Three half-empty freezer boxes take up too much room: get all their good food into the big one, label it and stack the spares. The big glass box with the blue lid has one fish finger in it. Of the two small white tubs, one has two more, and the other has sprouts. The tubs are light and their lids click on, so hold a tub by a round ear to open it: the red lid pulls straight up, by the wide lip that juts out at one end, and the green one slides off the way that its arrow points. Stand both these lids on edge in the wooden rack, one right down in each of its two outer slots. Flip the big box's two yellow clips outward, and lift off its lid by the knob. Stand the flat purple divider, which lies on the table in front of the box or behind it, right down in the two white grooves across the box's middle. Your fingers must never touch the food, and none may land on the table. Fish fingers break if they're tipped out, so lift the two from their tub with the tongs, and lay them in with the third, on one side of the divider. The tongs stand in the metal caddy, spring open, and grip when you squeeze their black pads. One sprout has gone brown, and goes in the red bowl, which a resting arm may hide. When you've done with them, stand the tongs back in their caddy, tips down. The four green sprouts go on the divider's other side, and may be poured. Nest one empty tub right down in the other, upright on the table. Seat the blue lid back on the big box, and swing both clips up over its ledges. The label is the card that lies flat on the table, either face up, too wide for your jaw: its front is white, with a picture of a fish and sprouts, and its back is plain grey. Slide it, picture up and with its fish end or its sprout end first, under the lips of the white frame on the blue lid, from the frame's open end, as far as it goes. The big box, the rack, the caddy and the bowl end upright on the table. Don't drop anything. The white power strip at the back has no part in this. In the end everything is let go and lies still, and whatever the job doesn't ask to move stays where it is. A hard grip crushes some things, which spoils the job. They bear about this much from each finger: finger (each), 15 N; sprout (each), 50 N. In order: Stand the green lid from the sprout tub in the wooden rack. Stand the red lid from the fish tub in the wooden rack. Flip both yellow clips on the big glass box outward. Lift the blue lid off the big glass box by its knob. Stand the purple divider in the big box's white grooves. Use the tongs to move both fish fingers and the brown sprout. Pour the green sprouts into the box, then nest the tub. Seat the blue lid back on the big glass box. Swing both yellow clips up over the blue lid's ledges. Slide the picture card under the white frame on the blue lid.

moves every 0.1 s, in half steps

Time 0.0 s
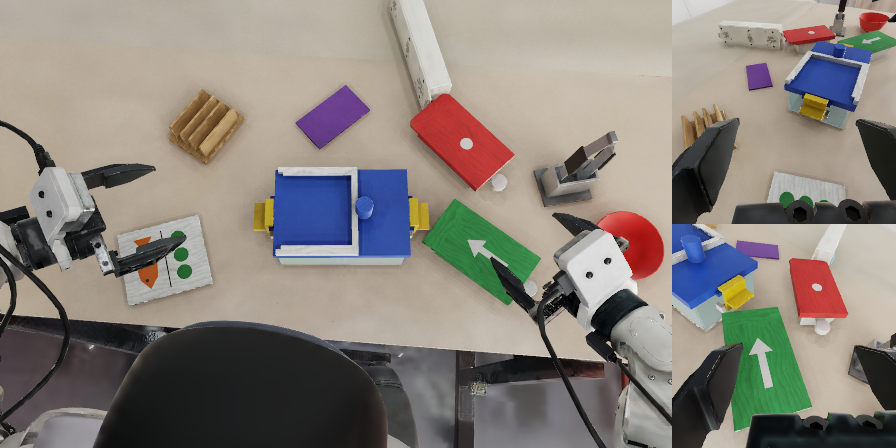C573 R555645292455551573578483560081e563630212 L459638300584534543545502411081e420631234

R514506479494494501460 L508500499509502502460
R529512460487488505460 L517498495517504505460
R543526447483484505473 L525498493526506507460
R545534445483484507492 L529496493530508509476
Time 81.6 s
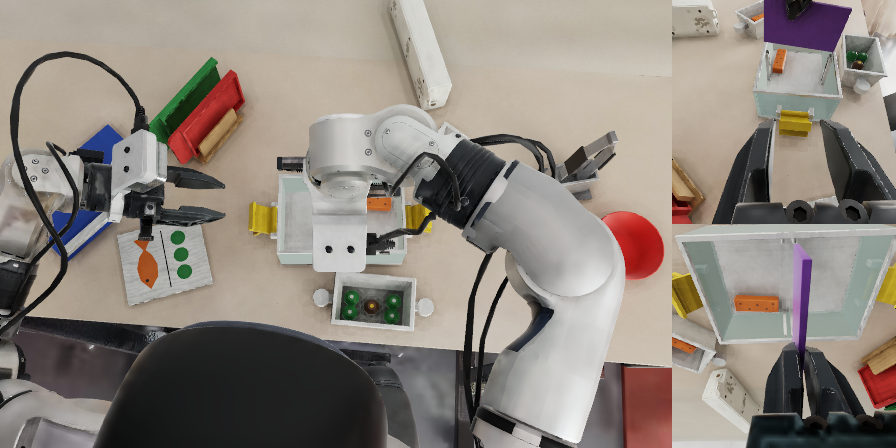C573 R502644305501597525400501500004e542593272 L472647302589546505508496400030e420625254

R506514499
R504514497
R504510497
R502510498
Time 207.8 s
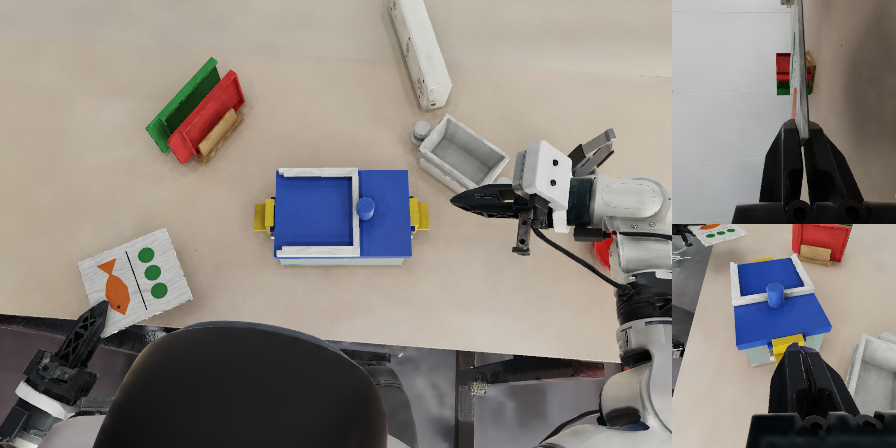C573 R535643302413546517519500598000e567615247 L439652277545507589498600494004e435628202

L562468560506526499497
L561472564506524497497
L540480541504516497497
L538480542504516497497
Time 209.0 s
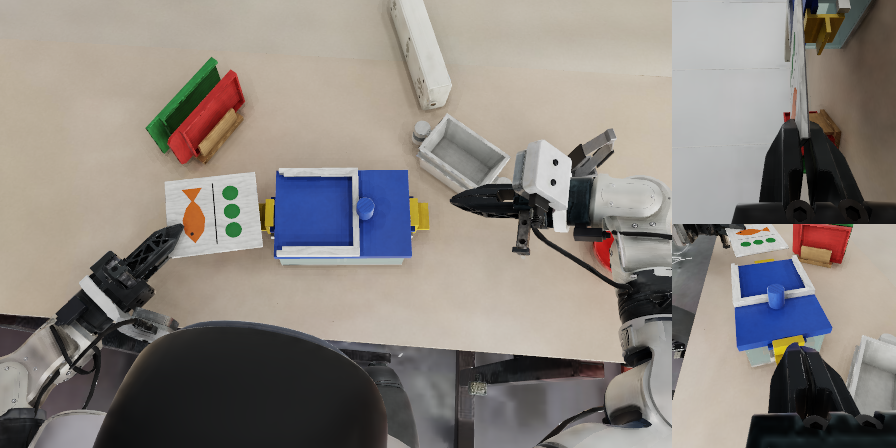C573 R535643302413546517519500598000e568614247 L459650298567507574495600494004e429637219

L518494509
L517496505
L519494503
L521494504
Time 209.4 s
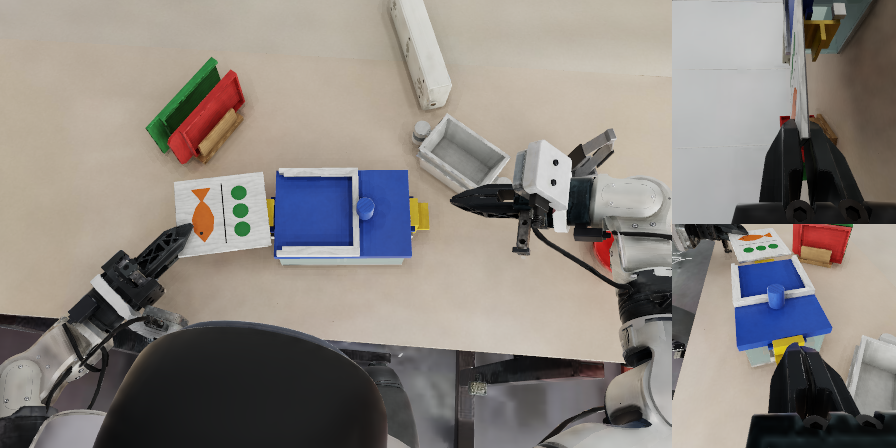C573 R535643302413546517519500598000e568614247 L462651298567508574496600493004e430638219

L517492505
L513488504e497500505
L509488502
L506488501
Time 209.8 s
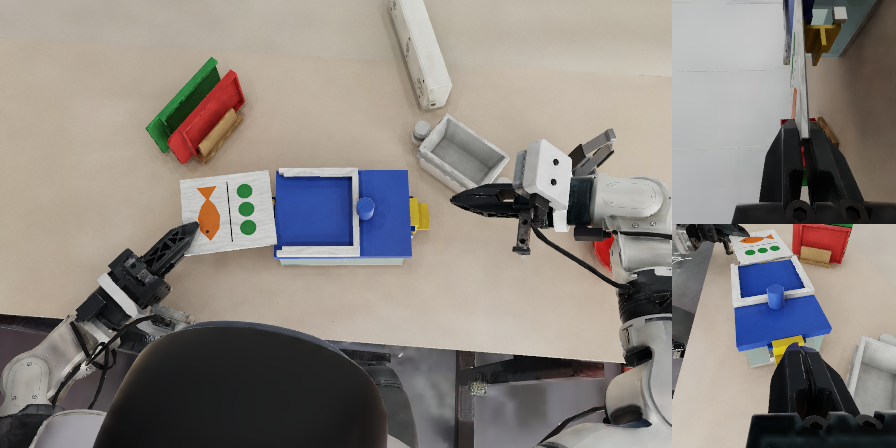C573 R535643302413546517519500598000e568614247 L463651299567507574496600494004e430638220

L506488501
L504488501
L504488501
L502490502
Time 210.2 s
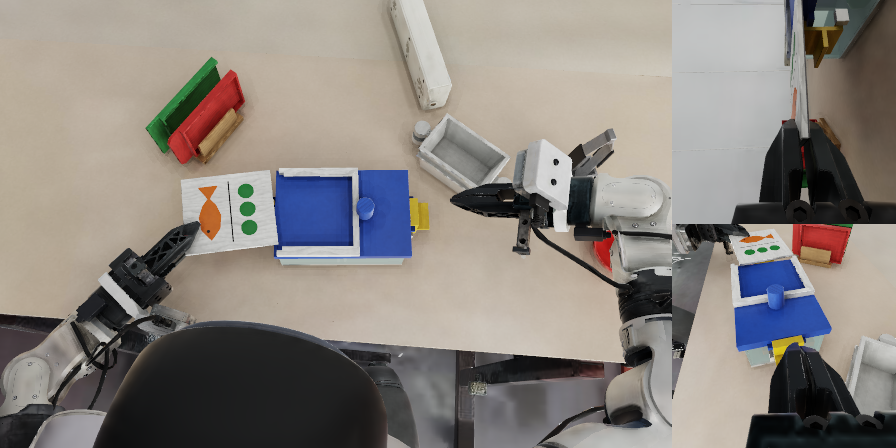C573 R535643302413546517519500598000e568614247 L463651299567506574496600495004e430638220

L502492500
L500496500
hold
hold
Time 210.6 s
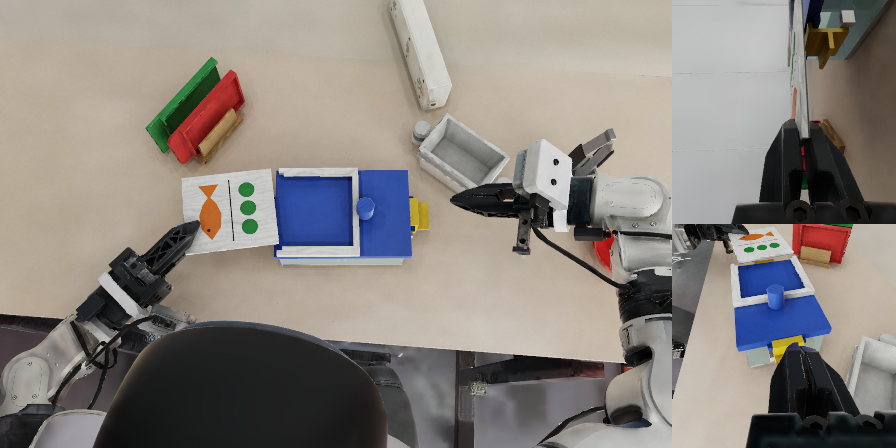C573 R535643302413546517519500598000e568614247 L464650299568505573497600496004e430638220

hold
hold
L500506500498502502497
L502512502498504502497
L504514497
